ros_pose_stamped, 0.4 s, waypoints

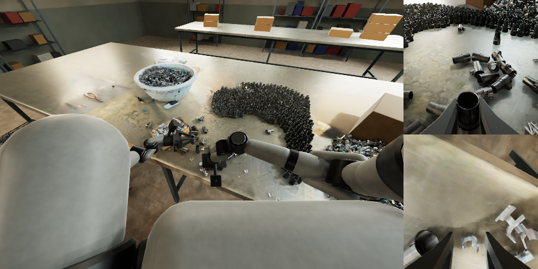R 418 8 15, 16 0 -99, -2 100 0, 28. L 533 110 102, 24 -96 -14, -97 -24 0, 18. Base. Camera 61 61 610, 70 0 -71, 0 -100 0
right_pose: {position: {x: 0.4180, y: 0.0075, z: 0.0150}, orientation: {x: -0.011, y: 0.997, z: 0.002, w: 0.079}}
right_gripper: {position: 0.0283}
left_pose: {position: {x: 0.5327, y: 0.1097, z: 0.1015}, orientation: {x: 0.596, y: -0.466, z: 0.515, w: 0.404}}
left_gripper: {position: 0.0178}
base: {forward: 0.0000, left: 0.0000, turn_left: 0.000}

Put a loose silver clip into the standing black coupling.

right_pose: {position: {x: 0.4182, y: 0.0081, z: 0.0125}, orientation: {x: -0.013, y: 0.997, z: 0.002, w: 0.079}}
right_gripper: {position: 0.0296}
left_pose: {position: {x: 0.5327, y: 0.1096, z: 0.1013}, orientation: {x: 0.596, y: -0.466, z: 0.514, w: 0.404}}
left_gripper: {position: 0.0000}
